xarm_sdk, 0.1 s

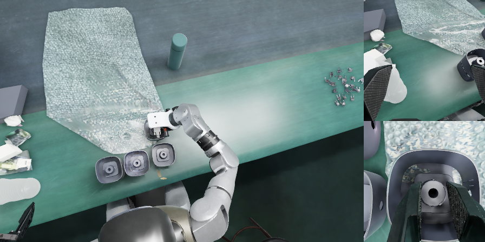R 293 -93 42, 3 59 -81, 100 -8 -2, 24. L 160 279 258, 75 -32 -58, -36 -93 6, 82. Camera 144 -33 847, 18 -20 -96, -27 -95 14
right.set_servo_cartesian([292.8, -92.6, 41.8, -178.7, -36.2, 84.5])
right.set_gripper_position(246)
left.set_servo_cartesian([160.4, 279.2, 257.5, 174.0, -54.5, -16.0])
left.set_gripper_position(850)

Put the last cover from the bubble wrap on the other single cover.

right.set_servo_cartesian([279.3, -95.7, 90.2, -178.7, -36.3, 83.7])
right.set_gripper_position(72)
left.set_servo_cartesian([160.4, 279.3, 257.6, 174.1, -54.5, -16.0])
